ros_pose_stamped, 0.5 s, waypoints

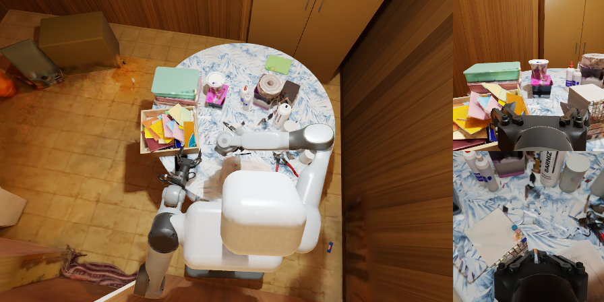R 457 -45 178, 35 -24 -91, -57 -82 0, 9. L 415 211 203, 95 -16 -25, -17 -99 0, 89. Camera -13 34 1338, 34 0 -94, 4 -100 2
right_pose: {position: {x: 0.4565, y: -0.0453, z: 0.1779}, orientation: {x: 0.931, y: -0.293, z: 0.208, w: 0.064}}
right_gripper: {position: 0.0085}
left_pose: {position: {x: 0.4151, y: 0.2112, z: 0.2033}, orientation: {x: 0.788, y: -0.067, z: 0.609, w: 0.050}}
left_gripper: {position: 0.0894}

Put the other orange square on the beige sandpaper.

right_pose: {position: {x: 0.4000, y: -0.0833, z: 0.0595}, orientation: {x: 0.964, y: -0.131, z: 0.226, w: 0.037}}
right_gripper: {position: 0.0007}
